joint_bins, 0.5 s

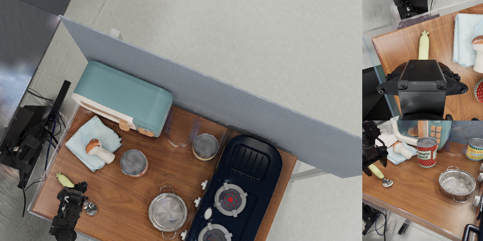R joints 26 12 36 23 29 -68, 264 161 43, 15 26 -95, 96 -28 8, 42. Camera 356 -100 1444, 14 7 -99, 42 -91 0

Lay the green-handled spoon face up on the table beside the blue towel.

129 126 128 127 127 129 221
